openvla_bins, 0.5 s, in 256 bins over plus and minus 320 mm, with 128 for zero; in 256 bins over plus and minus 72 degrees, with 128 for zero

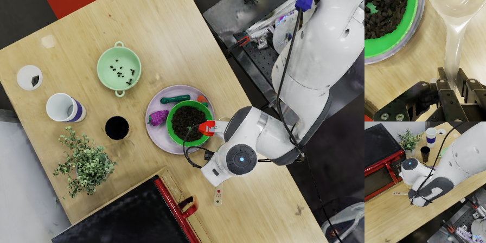R 133 118 1080, 0 9 100, 99 11 -1, 19. Camera 1169, 0 -8 -100

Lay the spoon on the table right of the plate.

101 82 121 128 130 148 0
